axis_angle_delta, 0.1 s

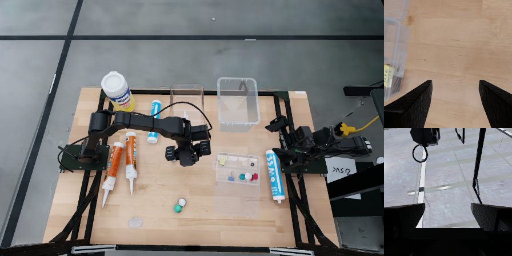R -13 -258 326, -5 85 53, -99 -13 10, 80. L -23 10 93, -27 -25 -93, -9 97 -24, 44. Camera -289 9 1040, 40 0 -92, 1 -100 0

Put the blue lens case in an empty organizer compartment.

left position: 0.7 2.8 -0.8; rotation: 0.30 -0.59 -0.75 10.4; gripper: 4.5
